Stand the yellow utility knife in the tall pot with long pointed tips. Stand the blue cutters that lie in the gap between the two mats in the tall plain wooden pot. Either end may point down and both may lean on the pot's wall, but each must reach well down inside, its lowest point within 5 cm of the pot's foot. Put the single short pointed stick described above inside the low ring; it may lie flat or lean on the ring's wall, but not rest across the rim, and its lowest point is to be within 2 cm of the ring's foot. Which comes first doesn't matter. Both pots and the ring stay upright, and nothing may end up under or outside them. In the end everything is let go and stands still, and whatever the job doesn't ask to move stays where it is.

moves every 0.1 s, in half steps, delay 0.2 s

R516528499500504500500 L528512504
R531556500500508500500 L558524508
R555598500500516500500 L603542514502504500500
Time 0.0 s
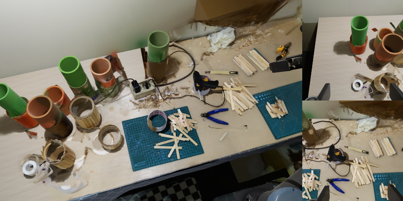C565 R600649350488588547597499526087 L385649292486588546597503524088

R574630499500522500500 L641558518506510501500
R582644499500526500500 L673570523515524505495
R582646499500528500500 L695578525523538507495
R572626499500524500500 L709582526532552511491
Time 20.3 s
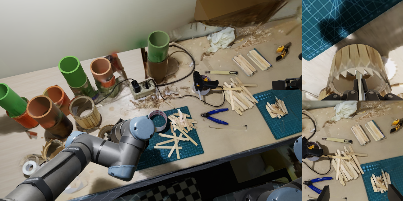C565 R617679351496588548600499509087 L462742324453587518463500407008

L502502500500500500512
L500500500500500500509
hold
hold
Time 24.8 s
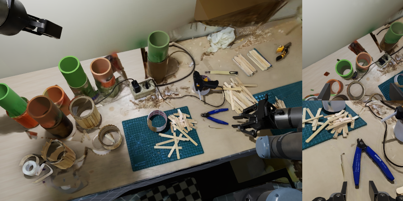C565 R592745340431570519526500596034 L440619354510588547596503473088

R478526506500500500495
R481522504
R485518503
R489514502
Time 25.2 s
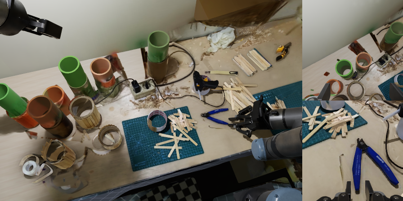C565 R589748341431570519527500596025 L440619354510588547596503473088

R491510502
R494508501
R494508501
R496506501
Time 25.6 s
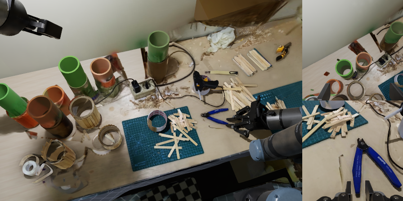C565 R588750341431570519527500596025 L440619354510588547596503473088

R496506501
R496504499
R496504499
R498504500498500500474
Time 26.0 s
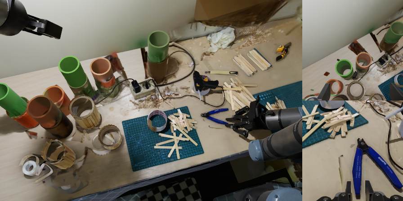C565 R587750341431570519527500596025 L440619354510588547596503473088

R498504500498500500474
R500504500498500500474
hold
R500502500500500500488
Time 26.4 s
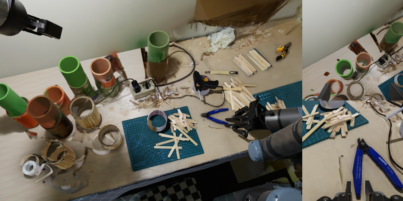C565 R587750341431570519527500596019 L440619354510588547596503473088

R500502500500500500490
R500502500500500498490
R500502500500500498490
hold
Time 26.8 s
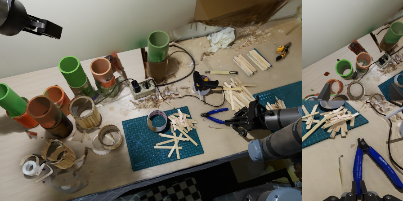C565 R587751341431570519527500596009 L440619354510588547596503473088

hold
hold
hold
hold
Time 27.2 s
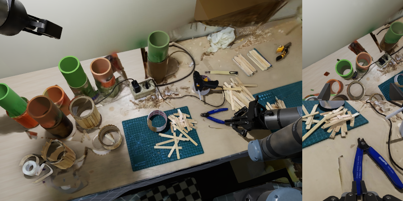C565 R586751341432571519527500596009 L440619354510588547596503473088

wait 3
R502476498
R500452498
R480410498
R457376499
R414356500508494500490
R379344501518488500490
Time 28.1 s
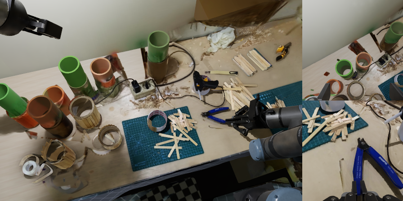C565 R586746341432571518527500596009 L440619354510588547596503473088

R344348501538474494490
R320356502557460490490
R303364501572450481490
R295368501583444475490
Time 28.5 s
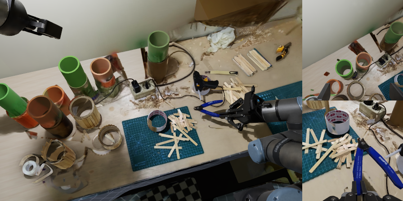C565 R573728342432571520522493597009 L440619354510588547596503473088

R289372502585442465490
R287374501586442459490
R285376499582446450490
R285376499578448443490
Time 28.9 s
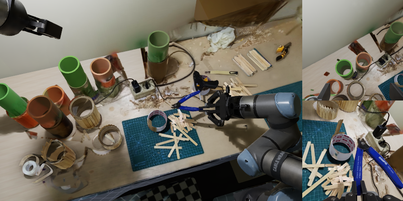C565 R549713342435571527497462592009 L440619354510588547596503473088

R285378499571452435490
R286380497566456428490
R283388499562460421491
R282396498557464414491
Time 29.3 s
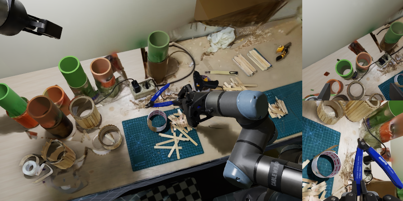C565 R523700343445574538467439572009 L440619354510588547596503473088

R277410499551470407491
R275424501546474401491
R270442502541480396491
R269458502538486391491
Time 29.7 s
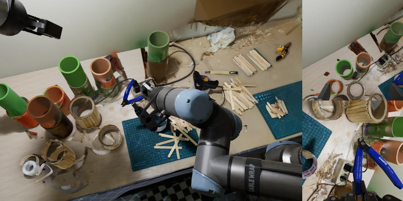C565 R497688344466580549436442550009 L440619354510588547596503473088

R270476504533492395491
R272488504528496400491
R293504503521500421491
R311516503515502440491
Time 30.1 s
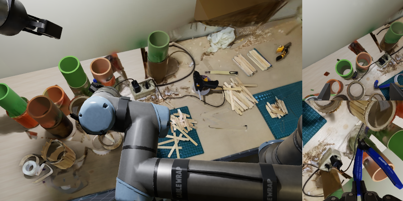C565 R469682344499580561413470538009 L440619354510588547596503473088

R360534503510502461491
R402548501505502477491
R440542502503500488491
R467530501
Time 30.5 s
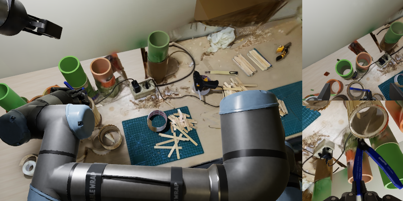C565 R446683345521572566407492537009 L440619354510588547596503473088

R484518501
R492508500
R496504501
hold
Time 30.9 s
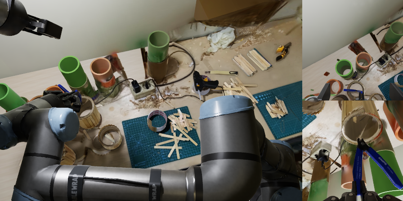C565 R440687345523571567407496537009 L440619354510588547596503473088

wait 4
R505526495
R508552491
R512586490
R513608488
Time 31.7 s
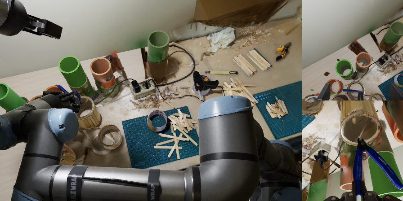C565 R440689345523571567407496537009 L440619354510588547596503473088

R514620491
R514628491
R512616492
R511606494
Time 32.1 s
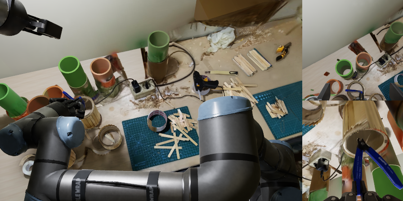C565 R441700344523571567407496537009 L440619354510588547596503473088

R509582494
R507562495
R505540497
R503526497
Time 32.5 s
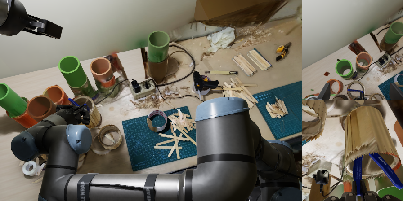C565 R442713343523571567407495537009 L440619354510588547596503473088

R502514498500500500514
R500508498500500500512
R500504498500500500512
R500502498500500500512
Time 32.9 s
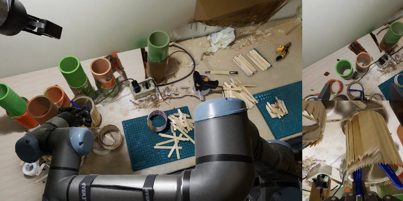C565 R443717343523571567407495537009 L440619354510588547596503473088

R500500500500500500505
hold
hold
hold
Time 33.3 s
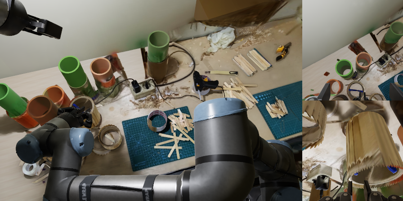C565 R443717343523571567407495537021 L440619354510588547596503473088

R498468491
R496438481
R533404480499500504500
R569378482500500508500
R621384497502498531500
R663398510502496549500
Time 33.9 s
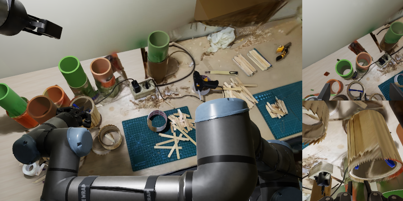C565 R444712341523571567407495537021 L440619354510588547596503473088

R691422525498496575500
R709440537496496593500
R719458545492498605505
R726468551487500610505
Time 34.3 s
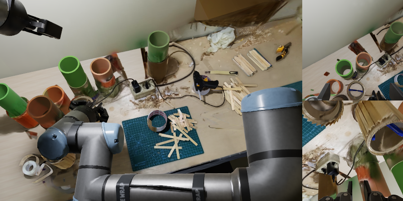C565 R460699342509574567409479536021 L440619354510588547596503473088

R730478555481504608508
R731484558475508605508
R730492562467512597506
R728498563460514592505
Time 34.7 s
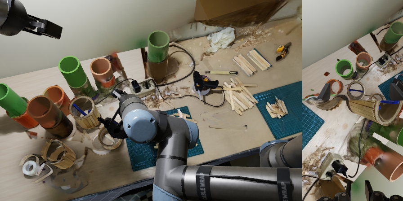C565 R486696348476574562427444539025 L440619354510588547596503473088

R725504567454518582505
R723510568447520577500
R722514572439522567505
R719520574432526561505
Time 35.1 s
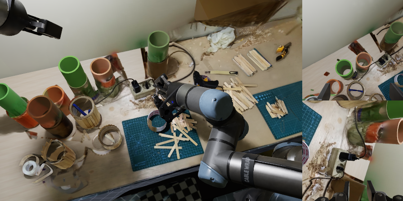C565 R514696357452570552455429554031 L440619354510588547596503473088

R719526577424528551505
R718532579417532542505
R717534583411536532505
R717538585405538523505
